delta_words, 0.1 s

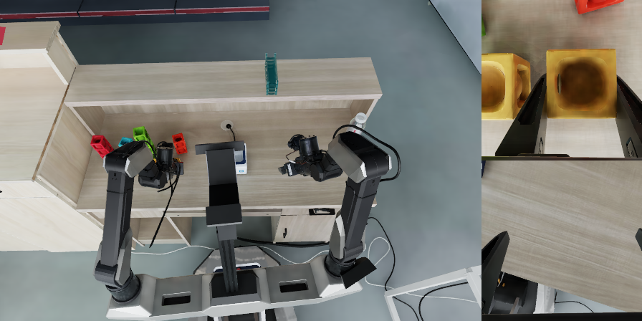R 173 968 536, -23 82 52, 95 6 32, 106. L -305 1082 605, 0 76 65, 100 0 0, 44. Camera 1108, -2 87 50, 100 2 0

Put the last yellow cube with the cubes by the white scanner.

L up 2 near 1 tipaway 0 open 15
